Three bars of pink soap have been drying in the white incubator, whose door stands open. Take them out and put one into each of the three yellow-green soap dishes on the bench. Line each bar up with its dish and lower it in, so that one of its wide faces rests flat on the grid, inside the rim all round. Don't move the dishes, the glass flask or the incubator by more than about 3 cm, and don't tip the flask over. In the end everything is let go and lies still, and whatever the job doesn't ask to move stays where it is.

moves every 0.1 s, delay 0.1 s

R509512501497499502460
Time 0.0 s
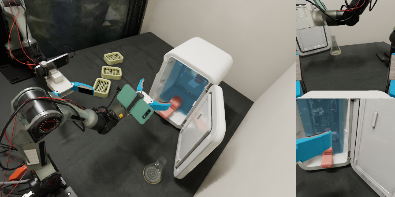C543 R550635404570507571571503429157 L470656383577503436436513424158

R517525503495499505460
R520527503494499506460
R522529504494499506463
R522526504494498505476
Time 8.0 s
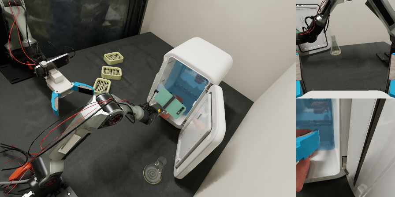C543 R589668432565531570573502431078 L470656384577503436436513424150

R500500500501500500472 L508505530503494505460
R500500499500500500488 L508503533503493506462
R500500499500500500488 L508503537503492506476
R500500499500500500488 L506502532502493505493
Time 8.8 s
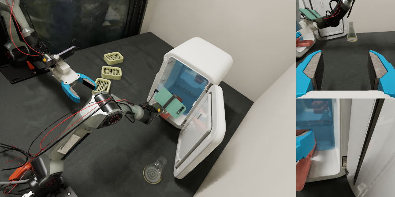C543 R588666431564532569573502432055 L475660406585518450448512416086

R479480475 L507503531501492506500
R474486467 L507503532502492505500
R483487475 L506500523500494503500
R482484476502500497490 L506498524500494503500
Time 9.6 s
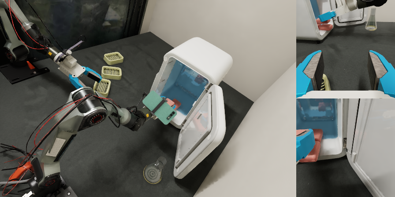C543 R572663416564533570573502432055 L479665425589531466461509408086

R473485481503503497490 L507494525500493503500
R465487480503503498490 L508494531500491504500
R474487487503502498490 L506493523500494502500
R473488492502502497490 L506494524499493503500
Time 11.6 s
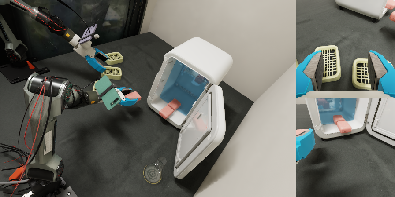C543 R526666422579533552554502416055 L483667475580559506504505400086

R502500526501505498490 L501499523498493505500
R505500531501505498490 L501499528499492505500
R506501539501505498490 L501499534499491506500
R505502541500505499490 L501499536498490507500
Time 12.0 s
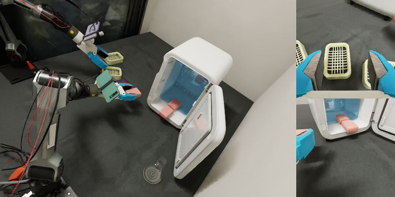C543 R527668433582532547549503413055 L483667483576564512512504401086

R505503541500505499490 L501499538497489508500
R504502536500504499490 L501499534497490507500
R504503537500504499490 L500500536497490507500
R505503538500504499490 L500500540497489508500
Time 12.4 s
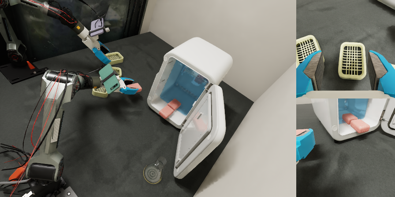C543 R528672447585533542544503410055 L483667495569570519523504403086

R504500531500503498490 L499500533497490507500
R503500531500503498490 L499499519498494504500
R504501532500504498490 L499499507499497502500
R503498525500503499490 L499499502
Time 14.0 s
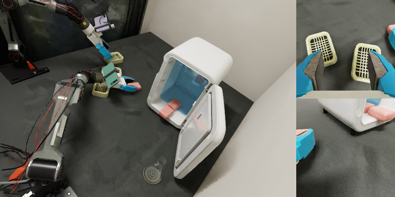C543 R530687466588533534535502407055 L483667505561575524533503406086

R500498504
R500498504
R500498504
R500498504
R500498504
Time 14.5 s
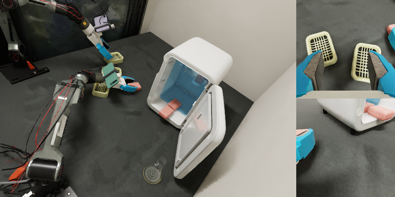C543 R530687467588533534535502406055 L482667505561575524533503406086

R500498504
R500498503
R500498503
R500498503
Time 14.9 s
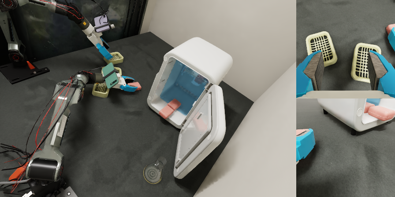C543 R530687467588532534535502407055 L482667505561575524533503406086

R500498503
R500498503
R500498503
R500499502
R500499502
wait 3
R500499500500500500532
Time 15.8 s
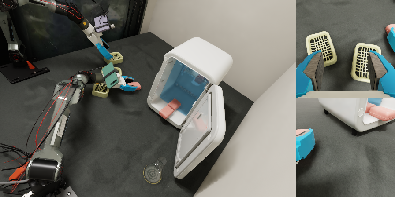C543 R530687467588532535536502407055 L482667505561575524533503406086

R500499500500500500532
R501499500500500500520
hold
hold
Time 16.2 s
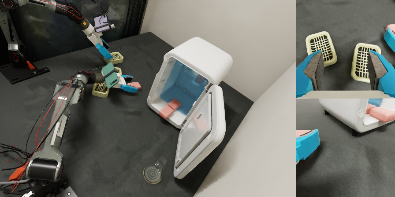C543 R530686468588531535537502407084 L482667505561575524533503406086

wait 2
R497487495
R494472492
R492468491
R494474483500497501500 L512502490500499499500
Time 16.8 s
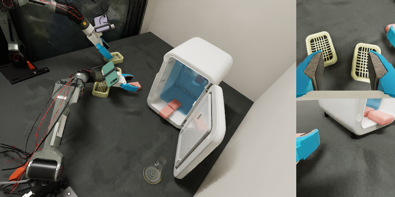C543 R529681467588531535536503407084 L482667505561575524533503406086

R497484473498495501500 L523504481
R498495479499496501500 L521503484500498498500
R502498477500496501500 L525503483500498498500
R505498471499494501500 L530502480501497497500
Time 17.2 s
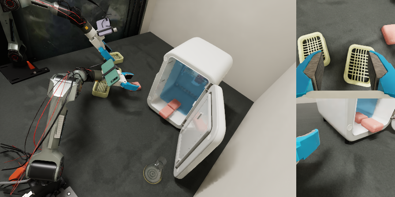C543 R529675459587532538540502408084 L487669500561576525534503406086

R504499477500495501500 L526500485501498497500
R506497473500495501500 L525501483500498497500
R506496468500494501500 L527502482501498497500
R504497472500494500500 L524501485500498498500
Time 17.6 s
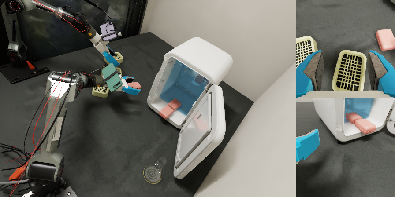C543 R530674450584534543545501411084 L495670494562574527536503407086

R507496469500494500500 L523503483500498498500
R508495466500493501500 L522504484
R508496465500493501500 L522505484501497499500
R511495463500493501500 L522505484
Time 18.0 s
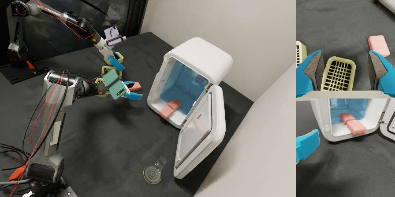C543 R533673439580534549552501414084 L503671488563573528538503408086

R512495463500493501500 L522505484501497499500
R513496462499492501500 L522504484
R515496462499492501500 L523504483501497499500
R516495462499492501500 L524505482501498499500
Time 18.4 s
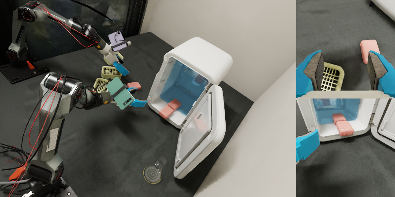C543 R538671426576536555559501419084 L511673481563572530540503409086

R515496465500492501500 L522505483501498499500
R516496466500492501500 L524505482501497499500
R517496466499492501500 L526506481501497499500
R513497474499494501500 L521504485
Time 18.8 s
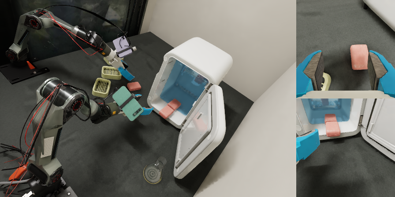C543 R545669413570537561565501424084 L519674475563570532542503410086

R512497476500494501500 L518505485500498499500
R512498478500494501500 L517504488
R512499478500494501500 L516504488501498499500
R506500486500496501500 L510503493
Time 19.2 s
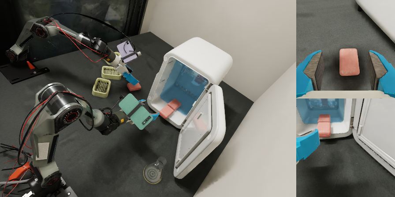C543 R550667404566538565570501429084 L526676469564569533544503410086

R504500489500497501500 L504502497
R505499489500498501500
R506499488500498501500 L501499503
R505498491 L501499503
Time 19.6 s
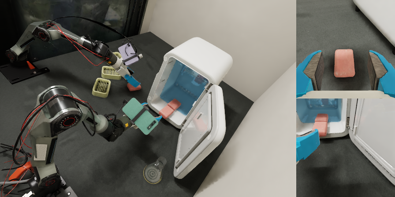C543 R553667400563539567573501431084 L528677467564569534544503410086

R505497493 L500500503
R506495494501498500500 L500501503
R507494493 L500501503
R507494494 L500501503
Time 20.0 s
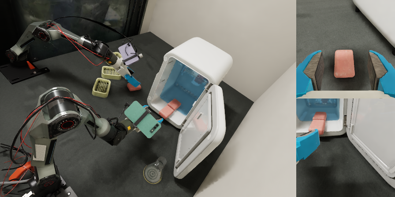C543 R554668397561540568574501433084 L528677467564569534545503411086

R504494497 L500501503
R503494499 L500501502
R503494501 L500501503
R502493502 L500501503
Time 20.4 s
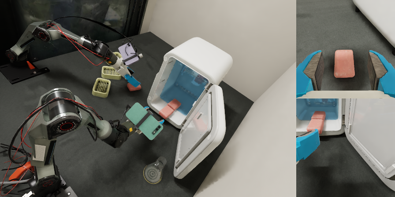C543 R555668396560541569575501434084 L528677467564569534545503411086

R502493502 L500501503
R502494501 L500501502
R502494501 L500501503
R502494501 L500501502
R502494502 L500501502
R502493502 L500501502
R502494502 L500501502
R502494502 L500501502
R502494501 L500501502
R502494501 L500501502
R502495501 L500501502
R502494502 L500501502
R501494502 L500501502
R501495502 L500501502
R501495501 L500501502
R501495502
R501495501
R501495501
R501495502
R501495501
R501495501
R501495502
R501495501
R512495512 L503507502499500501500
R523495522502499499500 L506515504499500502500
R526497525 L507519504498500503500
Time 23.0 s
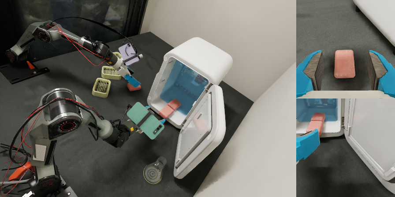C543 R558666397561539569575501434084 L529678467563569535545504411086

R527502527 L506521503498500503500
R527506528 L505521502498501502500
R524507526 L504517500
R521511522 L504515498
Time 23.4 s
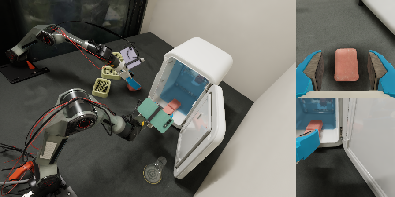C543 R567665406561538570576500435084 L530684470561571535545505411086

R517514519 L504515497
R515514516 L504515497
R512513513 L504513498
R509512510 L503508499
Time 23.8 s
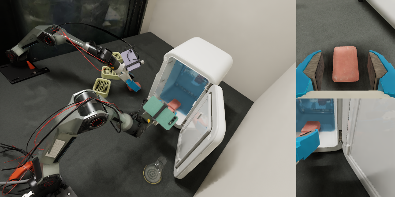C543 R573668412560538570576501435084 L531688469561572534545504411086

R506511508 L502504500
R505511507 L502502499
R504509507 L502502499
R504508507 L502501499
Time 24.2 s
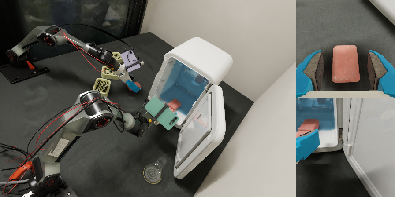C543 R575672414560539570576502435084 L531689469561572534545504411086

R504507507 L502501499
R503506506 L502502499
R502504505 L502501499
R501501505 L502501499
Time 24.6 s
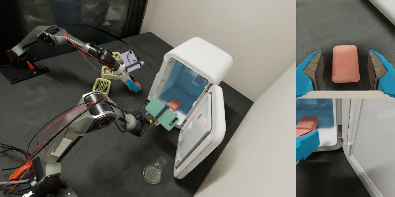C543 R576675415560540570575502434084 L531689469561572534545504411086

R500499504 L502502499
R500498504 L502502499
R500498504 L502501499
R500498504 L502502499
R500498504 L502502499
R500498504 L502501499
R500498504 L502501499
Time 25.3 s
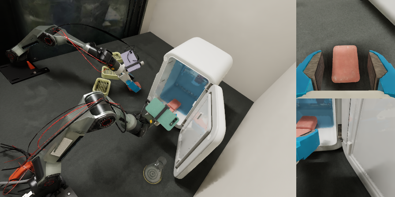C543 R576675415560540569575502434084 L531689469561572534545504411086

R500499503 L502502499
L502502499
L502501499
L502501499
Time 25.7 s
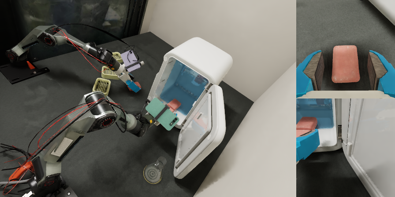C543 R577675416560539570575502434084 L531689469561572534545504411086

L502502499
L502502499
L502502499
L502501499
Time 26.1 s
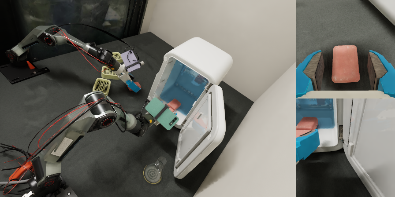C543 R576675416560539570575502434084 L531689469561572534545504411086

L502501499
L501501499
L501502499
L501502499
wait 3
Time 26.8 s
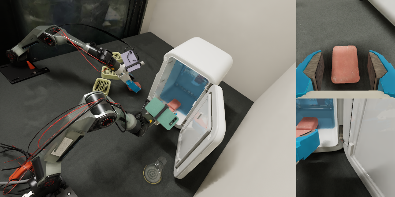C543 R576675416560539570575502434084 L531689469561572533544504410086

hold
hold
hold
hold
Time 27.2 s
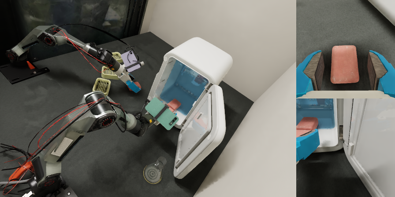C543 R576675416560539570575502434084 L531690469562572533544503410086

hold
R500500499501500499460 L500499500500500501460
R500500500501500499460 L500499500500500501460
R500500499500500500473 L500499500500500501471
R499502498500500501491 L499499500500499501488
